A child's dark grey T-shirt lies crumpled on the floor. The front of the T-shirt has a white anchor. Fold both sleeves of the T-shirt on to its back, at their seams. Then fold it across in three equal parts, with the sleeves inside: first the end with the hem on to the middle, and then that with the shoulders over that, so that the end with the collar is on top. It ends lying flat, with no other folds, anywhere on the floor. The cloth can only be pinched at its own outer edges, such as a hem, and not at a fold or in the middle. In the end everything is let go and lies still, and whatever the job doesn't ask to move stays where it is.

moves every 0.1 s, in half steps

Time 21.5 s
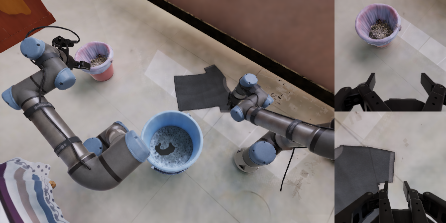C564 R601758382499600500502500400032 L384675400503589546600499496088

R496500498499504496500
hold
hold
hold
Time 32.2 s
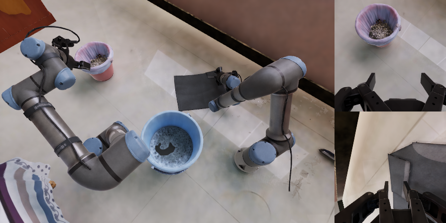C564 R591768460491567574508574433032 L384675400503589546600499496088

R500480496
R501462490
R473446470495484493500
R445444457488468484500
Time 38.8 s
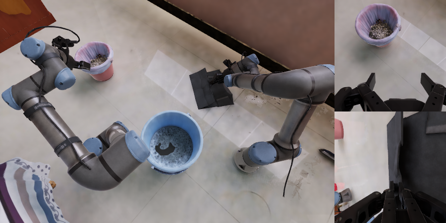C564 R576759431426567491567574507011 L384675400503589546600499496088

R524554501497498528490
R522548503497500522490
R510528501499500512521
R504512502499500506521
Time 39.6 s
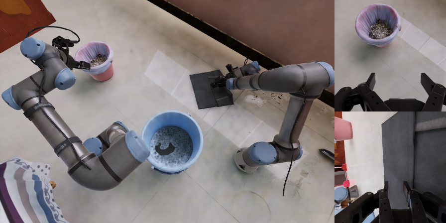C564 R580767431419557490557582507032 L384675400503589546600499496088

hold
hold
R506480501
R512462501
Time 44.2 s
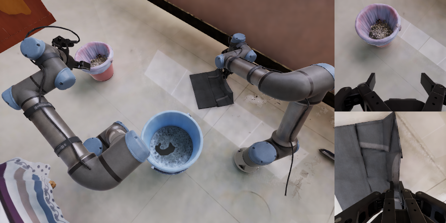C564 R602754442502599485600499507012 L384675400503589546600499496088

R411416487504486486490
R397436483503484472490
R394448481506486467490
R386480480508484453490
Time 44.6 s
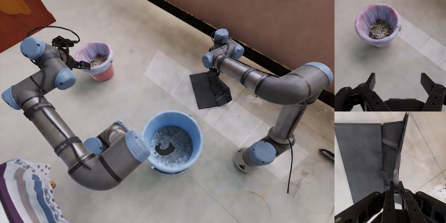C564 R584743439519597489597482516012 L384675400503589546600499496088

R388502480511486447490
R391534482514486439490
R395546483516486437490
R411564485516486437490
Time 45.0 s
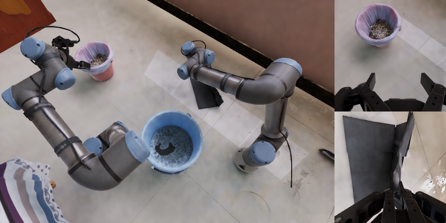C564 R565748436554584499582447521011 L384675400503589546600499496088

R421570486515486441490
R443572491514488451490
R455566492513488459490
R472554497510490469490
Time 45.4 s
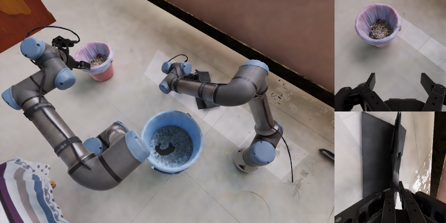C564 R554761434576564510561424521011 L384675400503589546600499496088

R478548497509492473490
R488528500506496487521
R492512499503498494521
R498498500500500500521
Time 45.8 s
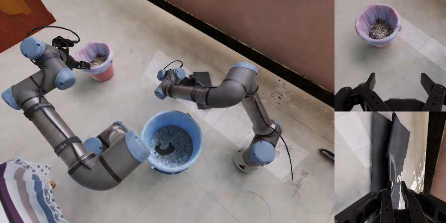C564 R552766434581557514554418520027 L384675400503589546600499496088

R500496500500500500510
hold
hold
hold
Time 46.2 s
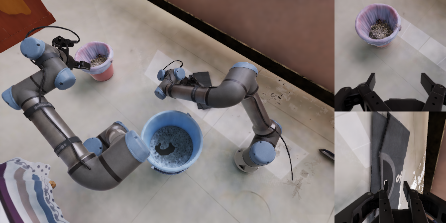C564 R552765434581557514554418520032 L384675400503589546600499496088

hold
R494480499
R488462499
R495432493498500520510
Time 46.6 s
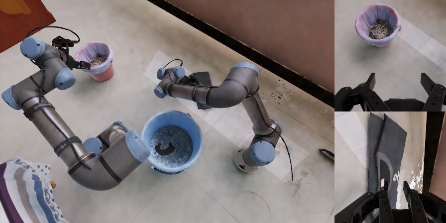C564 R551761434581558514555419520033 L384675400503589546600499496088

R506416487495502538510
R531412482490502563523
R545424481489504573514
R555432481486502581528
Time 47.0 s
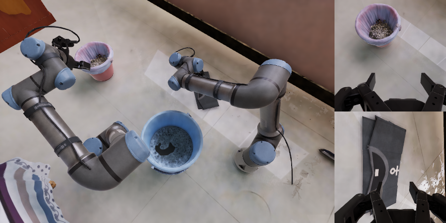C564 R557747430554584509581446523057 L384675400503589546600499496088

R553432482488504579516
R548438484489502573525
R544442483490504567512
R534458488492502549515
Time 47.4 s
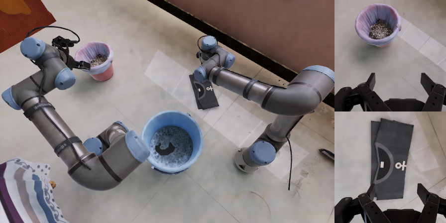C564 R564737428516599502596484524083 L384675400503589546600499496088

R523468491494502535505
R511488495498500518505
R506494499499500508500
hold
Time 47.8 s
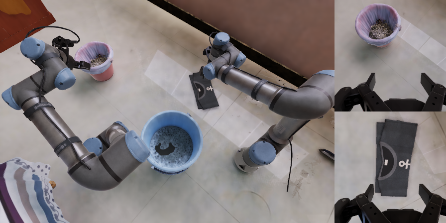C564 R567733426500600500597500523088 L384675400503589546600499496088

hold
hold
hold
hold
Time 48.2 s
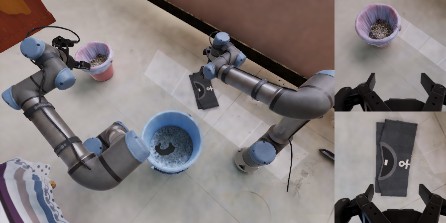C564 R567733427500600500597500523088 L384675400503589546600499496088

hold
hold
hold
hold
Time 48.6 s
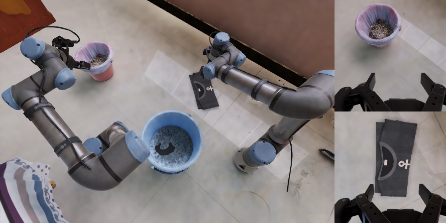C564 R567733427500600500597500523088 L384675400503589546600499496088

hold
hold
hold
hold
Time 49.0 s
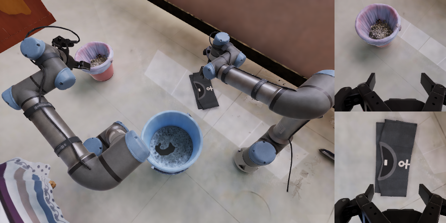C564 R567733427500600500597500523088 L384675400503589546600499496088

done
